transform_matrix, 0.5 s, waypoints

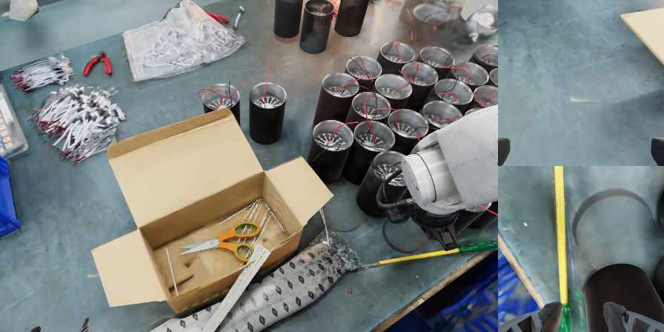R 257 -412 165, -4 -33 -94, 97 -23 4, 28. L 349 311 135, 77 -19 -61, -24 -97 0, 82. Camera 113 46 828, 52 -22 -83, -38 -92 0
right matrix: 0.227 0.973 -0.040 0.257 0.917 -0.228 -0.328 -0.412 -0.328 0.038 -0.944 0.165; gripper: 0.028
left matrix: 0.594 -0.239 0.768 0.349 -0.144 -0.971 -0.192 0.311 0.792 0.003 -0.611 0.135; gripper: 0.082

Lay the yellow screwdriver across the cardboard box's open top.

right matrix: 0.209 0.976 -0.066 0.231 0.929 -0.220 -0.298 -0.414 -0.306 0.001 -0.952 0.159; gripper: 0.027
